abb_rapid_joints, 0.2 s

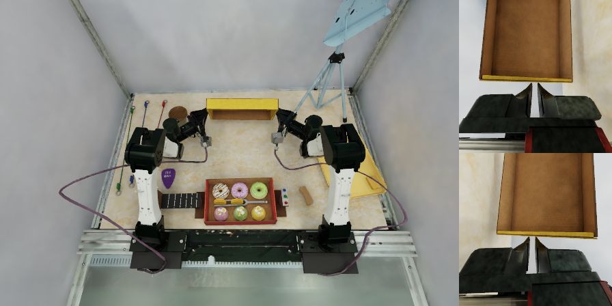R joints 4 126 56 70 -50 -92, 523 -162 121, 59 80 0, 0 1 100, 11. L joints -6 129 59 73 50 91, 521 144 132, 56 -83 3, 6 0 -100, 11. Camera -162 0 960, 50 4 -87, 1 -100 -4
T_ROB_R: MoveAbsJ [4.2,126.5,56.1,69.9,-49.6,-92.4], vmax, fine, tool0;
T_ROB_R: g_MoveTo 10.7;
T_ROB_L: MoveAbsJ [-6.2,129.3,59.0,73.4,49.9,90.7], vmax, fine, tool0;
T_ROB_L: g_MoveTo 11.4;

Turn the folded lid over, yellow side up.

T_ROB_R: MoveAbsJ [5.1,127.7,57.0,74.0,-50.2,-92.0], vmax, fine, tool0;
T_ROB_R: g_MoveTo 10.0;
T_ROB_L: MoveAbsJ [-6.1,129.8,59.1,73.8,49.6,90.7], vmax, fine, tool0;
T_ROB_L: g_MoveTo 10.1;
